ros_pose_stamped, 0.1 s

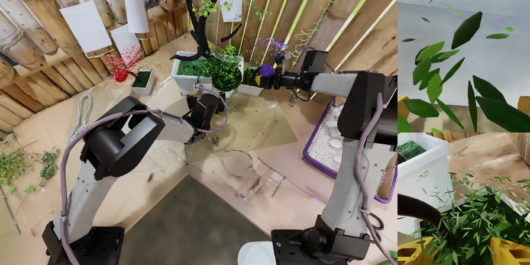R 590 -257 76, 52 78 -34, 75 -61 -26, 46. L 515 -32 47, 96 -11 -25, -8 -99 13, 94. Camera 54 -6 566, 48 1 -88, 1 -100 -1
right_pose: {position: {x: 0.5899, y: -0.2571, z: 0.0760}, orientation: {x: -0.768, y: -0.282, z: -0.465, w: 0.340}}
right_gripper: {position: 0.0460}
left_pose: {position: {x: 0.5151, y: -0.0316, z: 0.0466}, orientation: {x: 0.792, y: 0.009, z: 0.606, w: 0.077}}
left_gripper: {position: 0.0940}

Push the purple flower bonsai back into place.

right_pose: {position: {x: 0.6153, y: -0.2767, z: 0.0819}, orientation: {x: -0.812, y: -0.215, z: -0.453, w: 0.298}}
right_gripper: {position: 0.0563}
